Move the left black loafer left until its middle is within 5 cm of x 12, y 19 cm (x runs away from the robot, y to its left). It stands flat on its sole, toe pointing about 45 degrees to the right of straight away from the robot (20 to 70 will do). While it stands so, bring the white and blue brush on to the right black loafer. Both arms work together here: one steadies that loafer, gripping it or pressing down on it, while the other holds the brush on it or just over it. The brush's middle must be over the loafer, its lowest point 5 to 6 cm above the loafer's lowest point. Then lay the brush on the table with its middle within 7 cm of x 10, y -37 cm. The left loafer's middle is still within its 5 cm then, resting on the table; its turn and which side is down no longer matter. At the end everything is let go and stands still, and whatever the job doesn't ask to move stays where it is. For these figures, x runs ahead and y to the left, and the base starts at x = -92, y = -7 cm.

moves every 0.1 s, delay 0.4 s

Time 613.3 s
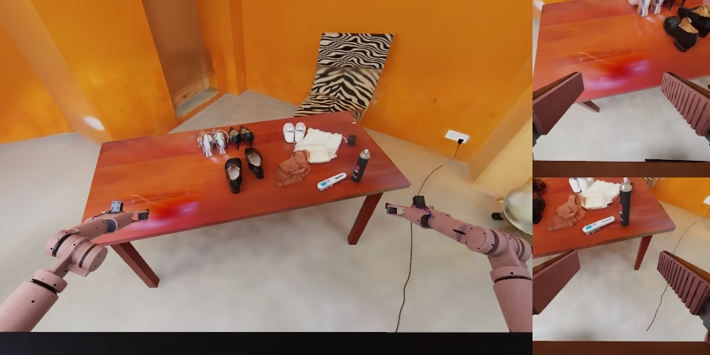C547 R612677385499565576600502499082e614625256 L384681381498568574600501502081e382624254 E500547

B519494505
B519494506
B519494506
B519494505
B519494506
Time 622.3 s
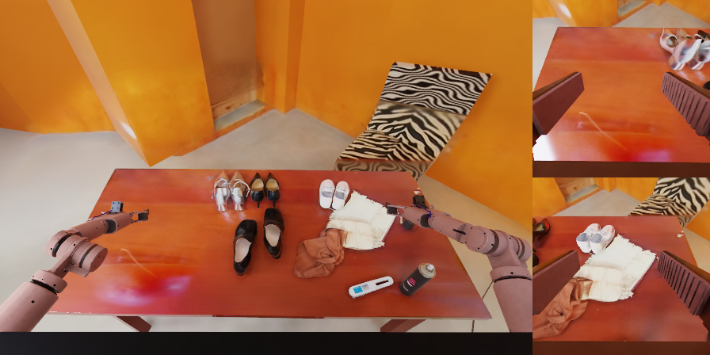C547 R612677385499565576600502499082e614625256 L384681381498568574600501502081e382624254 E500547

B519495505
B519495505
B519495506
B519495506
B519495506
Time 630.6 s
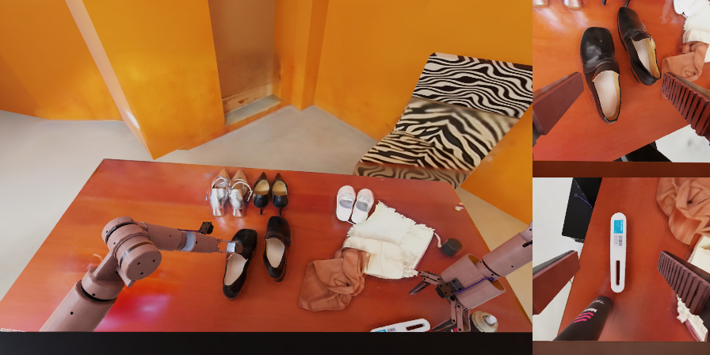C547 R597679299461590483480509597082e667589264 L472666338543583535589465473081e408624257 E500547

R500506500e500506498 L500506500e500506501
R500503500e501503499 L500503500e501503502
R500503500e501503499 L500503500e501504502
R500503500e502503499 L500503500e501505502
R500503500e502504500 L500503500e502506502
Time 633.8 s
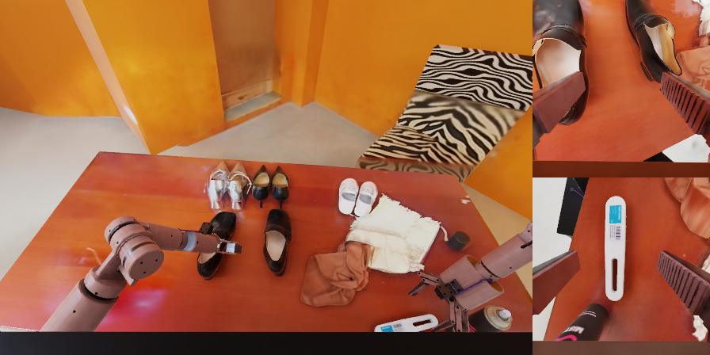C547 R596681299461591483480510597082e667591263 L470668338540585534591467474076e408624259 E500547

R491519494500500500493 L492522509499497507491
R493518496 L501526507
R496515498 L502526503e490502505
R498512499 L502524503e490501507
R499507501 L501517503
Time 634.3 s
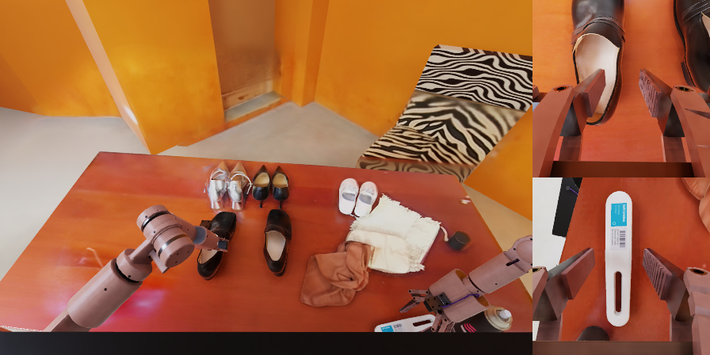C547 R592690295461591484480508598055e663596259 L461676343517593532598487486039e411622268 E500547

R499504500 L500510501
R500503500500500500460 L500505501500500500461
R500501500500500500460 L500501500500500500461
R500500500500500500460 L500501500500500500474
R500501500500500500466 L500501500500500500484
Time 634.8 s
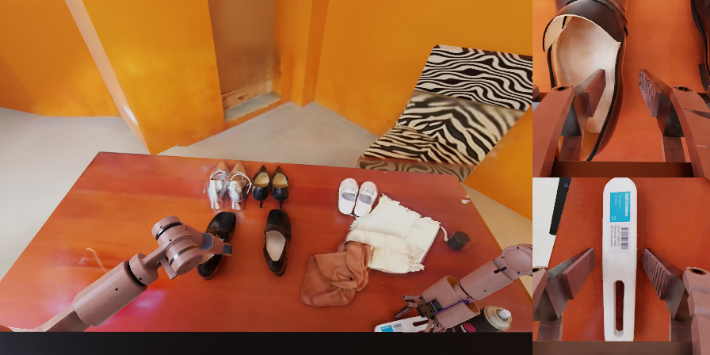C547 R591696294461591484480508598055e659600258 L463688345516593532598488486039e408622270 E500547

R500501500500500500466 L500500500500500500483
R500501500500500500466 L500501500500500500483
R497492500 L499495500
R494484500 L498489501
R494481501 L498487501
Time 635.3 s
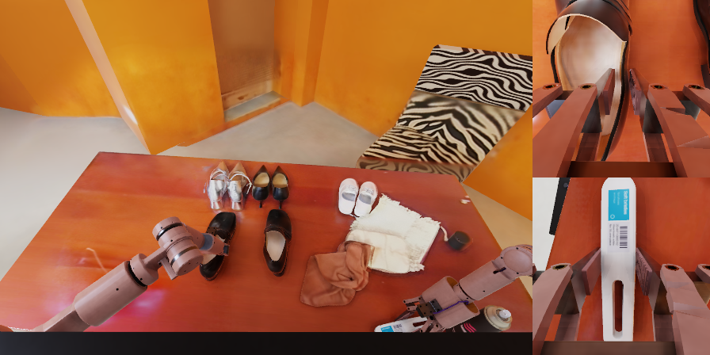C547 R591697294461591484480509598036e659600258 L462688345516593532598488487017e408622270 E500547

R494480501 L498486501
R496489501 L499493501
Le497500505
Le497500504
hold
hold
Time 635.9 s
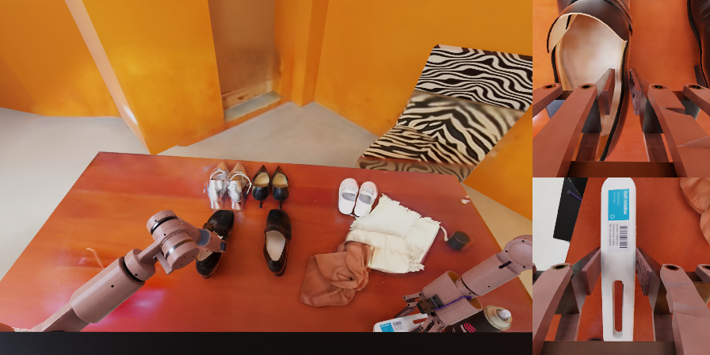C547 R587688294460590484480508598035e661598259 L461683345516594532598488487017e408622270 E500547

hold
R495496508500502500490 L500500499500504500490
R489490516500504500490 L500499499500507500490
R481482529501506501490 L498499499500512501490
R474477537502507502490 L498498498501517501490
R472478541502508501490 L497499498501518500490
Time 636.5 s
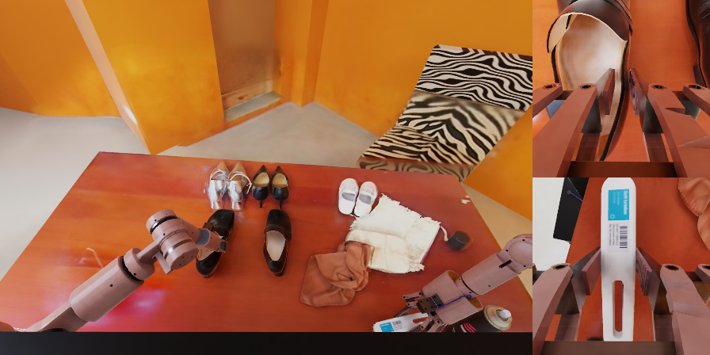C547 R587688295461591484481509598035e661598261 L461683345517593531598487486017e407622272 E500547

R472480542502508501490 L496501498500519500490
R470485543502509502490 L496502499500519500490
R468491544502511502490 L496503500500518500490
R467494545502511502490 L496505500500518501490
R467496546502511502490 L496506501500519500490
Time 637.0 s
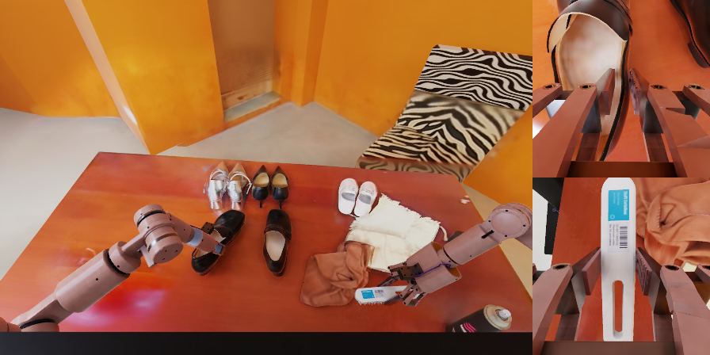C547 R575677312458590492494507600035e653603271 L461682344525593526590488458017e399622276 E500547

R467497546502511502490 L497507502500512500490
R467497545502511502490 L497508502500504501490
R467496545502511502490 L499509500
R466496545502511502490 L499509500
R468497543502510502490 L500507499
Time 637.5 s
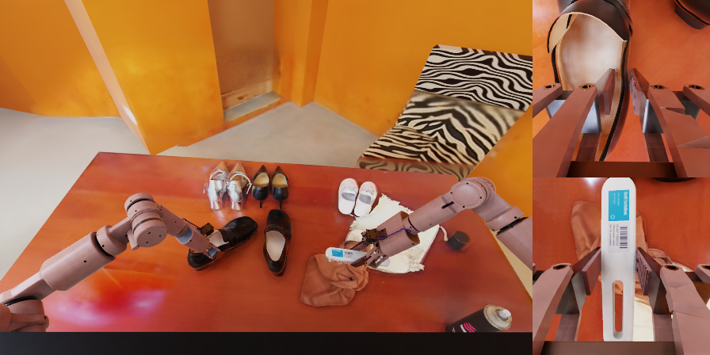C547 R559674337455589504515503599035e637609284 L459685343532593516570488429017e389619283 E500547

R469497540501510502490 L500505499
R478497528501507501490 L500503500500500500522
R486498517501504501490 L499501500500500500522
R493500508 L499500500500500500519
R498500501 L500500500500500500505
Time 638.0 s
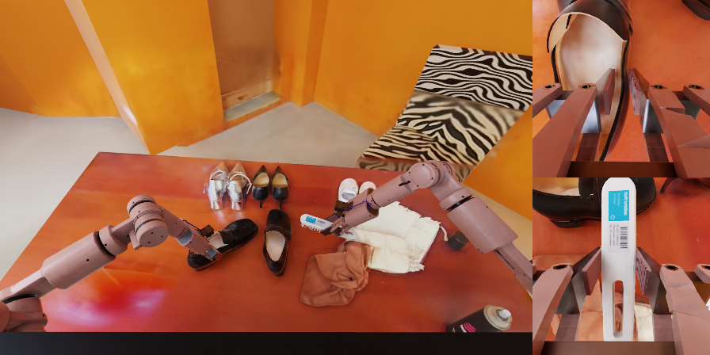C547 R542673361455588517536501593035e618610295 L459688344532594515568488427017e388618284 E500547

hold
hold
hold
L497490500
L495478499
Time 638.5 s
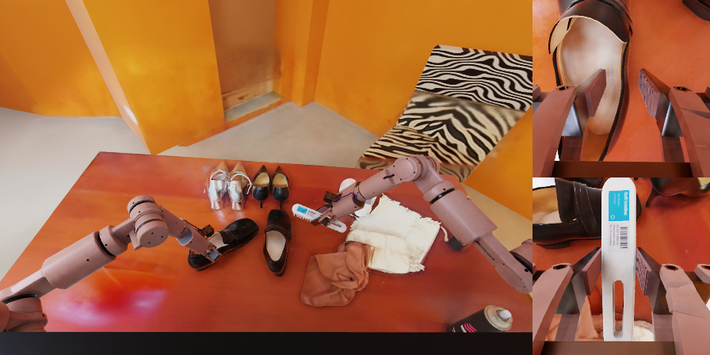C547 R537673368455587520542500591035e611609298 L459688344532593515568488427038e388618284 E500547

L493467499
L491459499
L512470501501493497508
L534483503501487494508
L550491501501484492516
L558497502502481491513
L560499500501481490519
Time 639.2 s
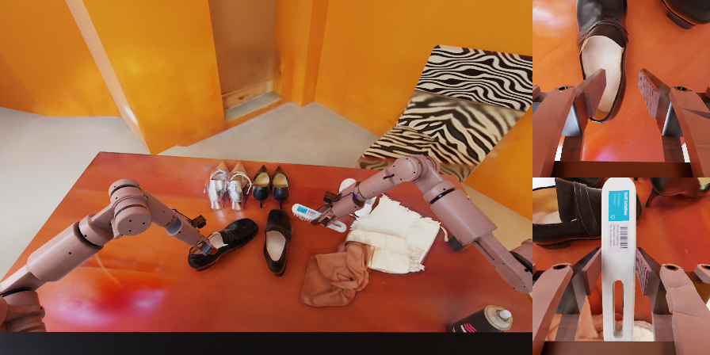C547 R537673368455587520542500591035e611609298 L457673344532593516570488429039e388617286 E500547

L559498500501481491513
L557498500501482491518
L555498500501483491512
L539499500500487495510
L524499499500493497505e508495509
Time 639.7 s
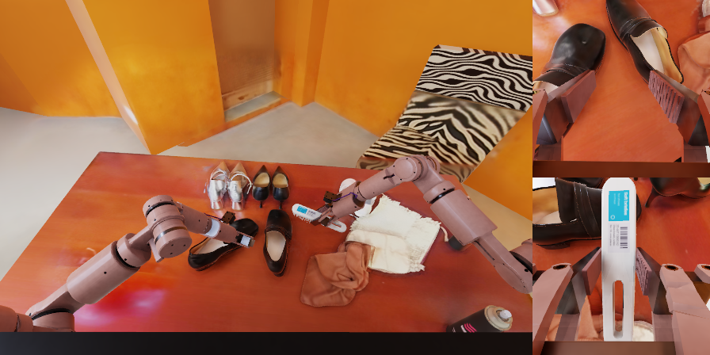C547 R537672368455587520542500591035e611609298 L484669346538587532587477457063e407620278 E500547

L512499500500497498500e496499512
hold
hold
hold
hold
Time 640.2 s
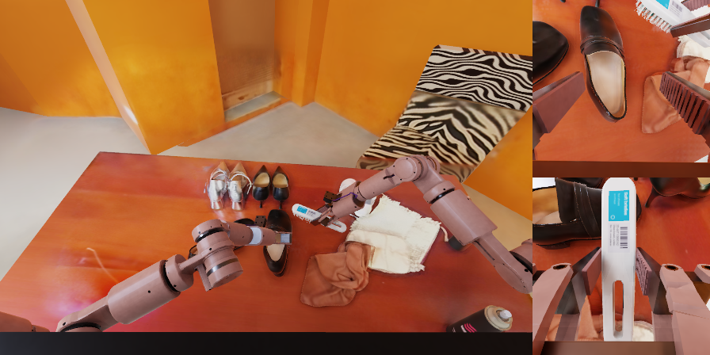C547 R537672368455587520542500591035e611609298 L506668346539582542592467479079e423617273 E500547

R496501502500502499490 L501503499499501500492
R492502503500504499490 L502506499498501501492
R484503506500507500490 L503508499496502501475
R479504509500511500490 L503511499494503501479e494493526
R475503509500513500490 L504511500494503502469e494491530
R474504510500513500490 L503511502495504503480
R475504510501512500490 L507518502497502501485
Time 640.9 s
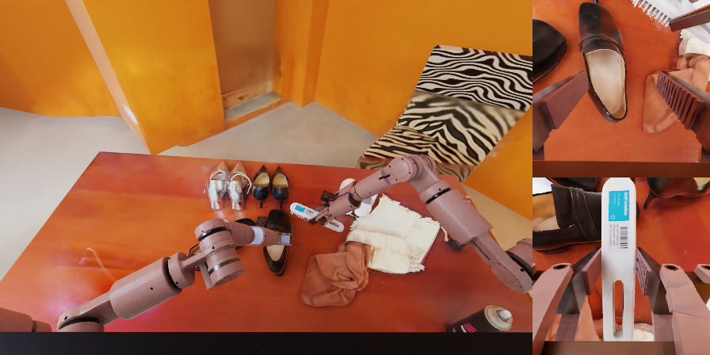C547 R535673369457587523547500588035e608609298 L506670346539583539592468478070e423616276 E500547

R475505508500513500490 L510523503
R478507507500508501490 L509525502e502494511
R480508506500503501490 L508525503e503492513
R485510505 L505517504
R487510504 L503509501
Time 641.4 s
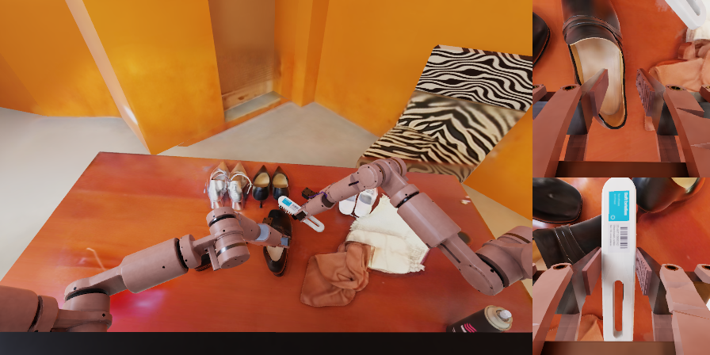C547 R523675375465587533568499574035e594608298 L509678346539587530591468476032e423612286 E500547

R492509502 L502504500499500500478
R496507501 L500502500499500500478e498497507
R499507500 L500500501500500500478e497498507
R500506500 L499501501501501501488
R500505500 L500501500501501500493
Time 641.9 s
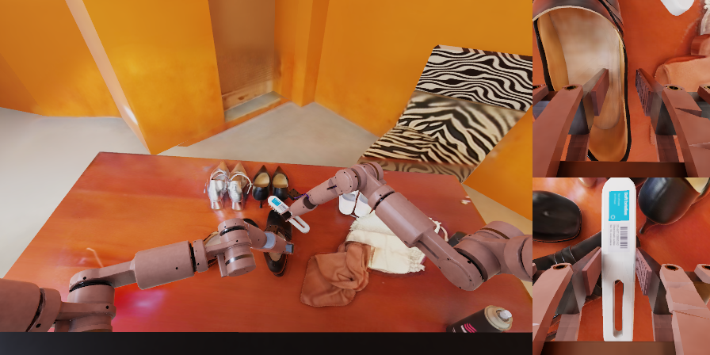C547 R514680378466587535572500570035e584606298 L513687347539587529592468476027e424610288 E500547

R500503500 L500501500500500500493
L499501500500500500493
hold
hold
hold
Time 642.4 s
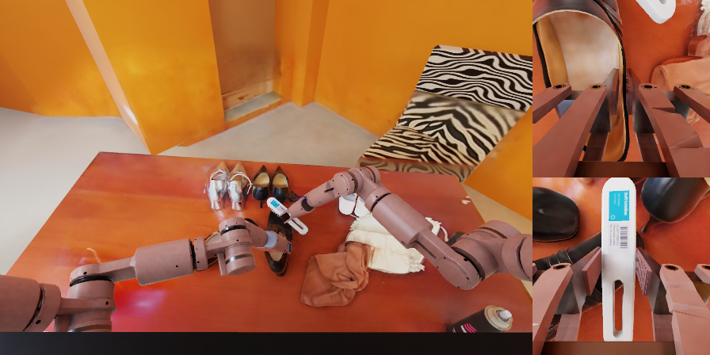C547 R513683378466587535572500570035e583605298 L514687347539587529591467476007e424609290 E500547

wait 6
R505494495500499499490
R510487490
R519481482500497500490 L500500500500500500514
R527478475500496500490 L500500500500500500509
R536489468499493499490 L500500500500500500522
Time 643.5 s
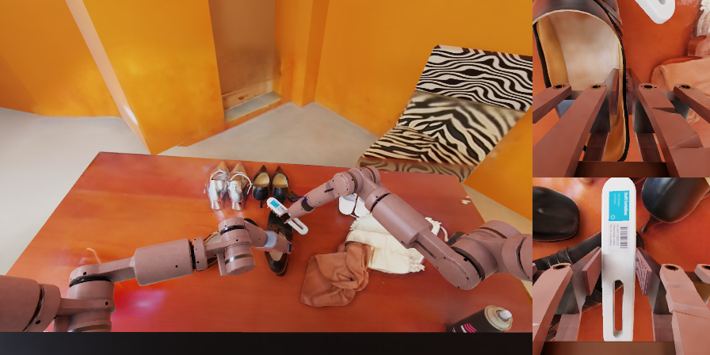C547 R513682378466587535571500570035e584606298 L514687347540587529591467476007e424609290 E500547

R542498462499489499490 L500500500500500500515
R546502460499489499490 L501500500500500500510
R547505458498489498490
R547504458498488498490 L498494500
R546504458498488499490 L495487499
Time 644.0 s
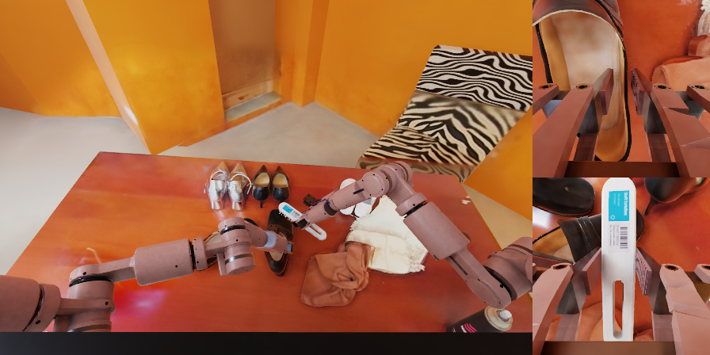C547 R526673364463588530564500577035e600612292 L514687347539587529591467476024e424609290 E500547

R547504458498489499490 L492480498
R547504457498489498490 L490476497
R547505457498488498490 L490476497
R547505458498488498490 L490476498
R543511462498491498490 L491478499500500500520
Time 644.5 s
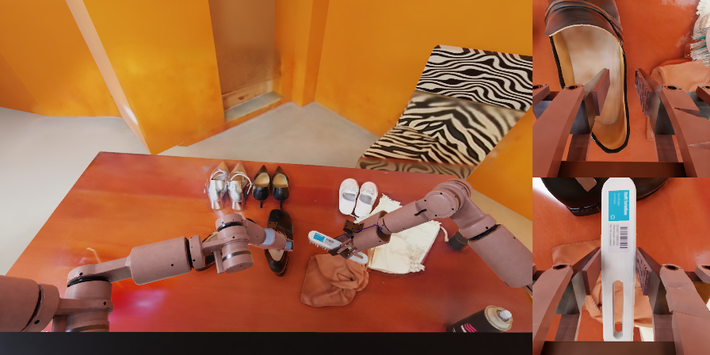C547 R550674341458589518544503590035e629613281 L512682347539587530591467476030e422610290 E500547

R538517465498492499490 L492481499500500500520
R532525470499494499490 L494488500500500500515
R528531474499497499490 L497494500500500500505
R524532476498497499490 L499497500
R522532478499497499490
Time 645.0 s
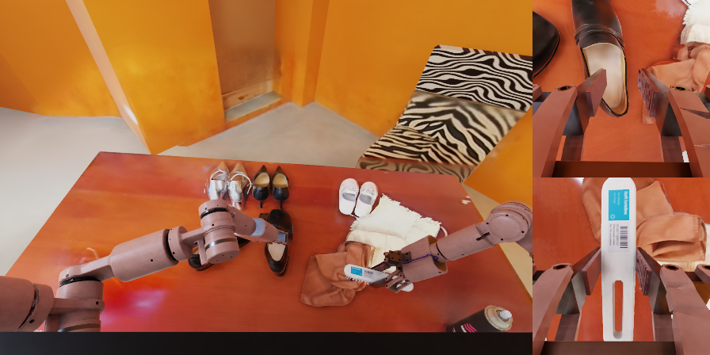C547 R574677319458590506524505597035e653605267 L506669345539587529591467476042e418611291 E500547

R513524487
R504517494
R500511499
R500508499
R500504500499500500525
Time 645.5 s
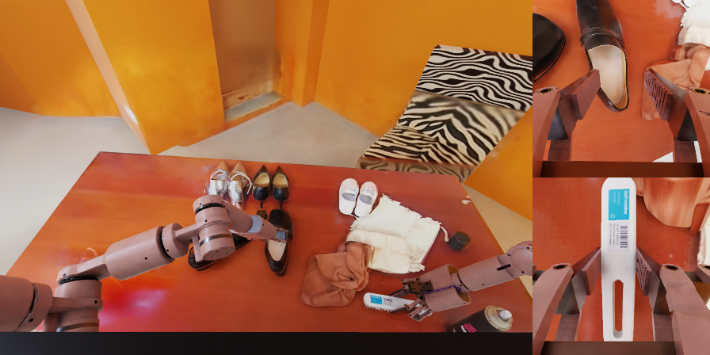C547 R587693306459591502517505598035e660601255 L505667345539587529591467476051e417611291 E500547

R500500500499500500525
R500500500500500500521
R500501500500500500505
hold
hold
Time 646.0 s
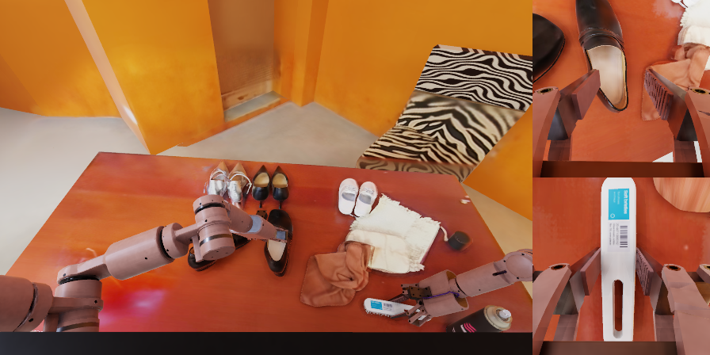C547 R588697306459591501517506598045e658602254 L505667345539587529591467476051e417611292 E500547

R501494500
R502487500
R503479500
R504472500
R507471500
R507471500
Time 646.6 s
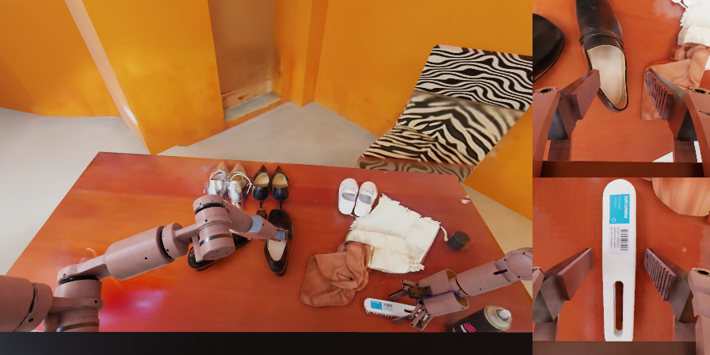C547 R588695306458591501517506598058e659601254 L505667345539587529591467476051e417611292 E500547

R506479499
R504488500
R502496500
hold
hold
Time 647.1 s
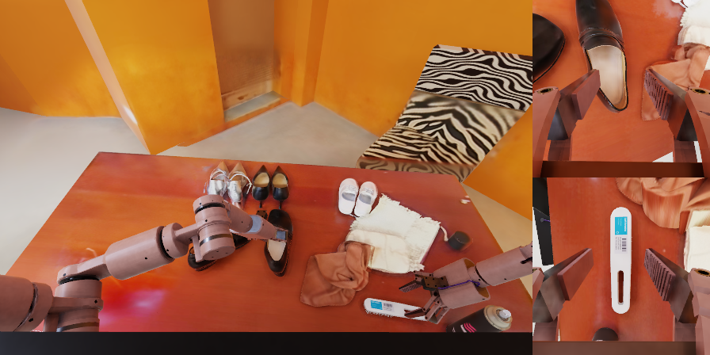C547 R590680306458591502517506598058e666593256 L505667345539587529591467476051e417611292 E500547

hold
hold
hold
hold
hold
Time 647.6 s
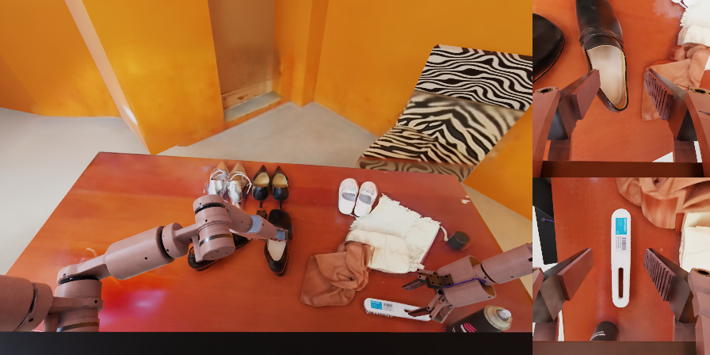C547 R591678306458591502517506598058e668590257 L505667345539587529591467476051e417611292 E500547

hold
hold
hold
hold
hold
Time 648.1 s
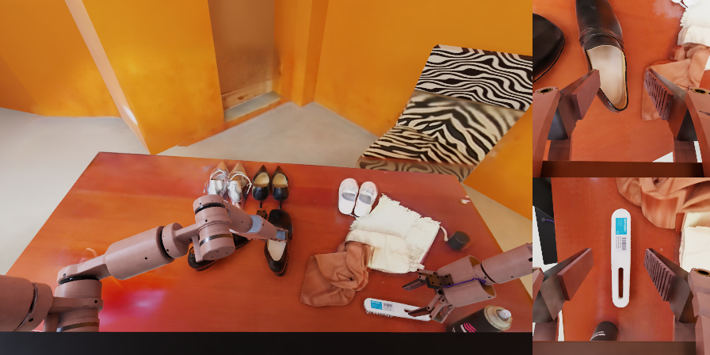C547 R591678306458591502517506598058e668590257 L505667345539587529591467476051e417611292 E500547

hold
hold
hold
hold
hold
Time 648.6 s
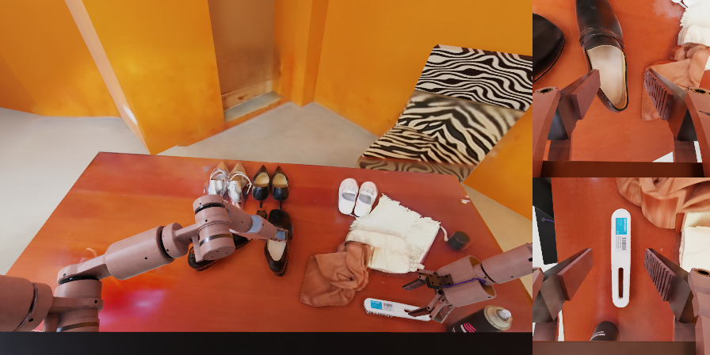C547 R591678306458591502517506598058e668590257 L505667345539587529591467476051e417611292 E500547

done
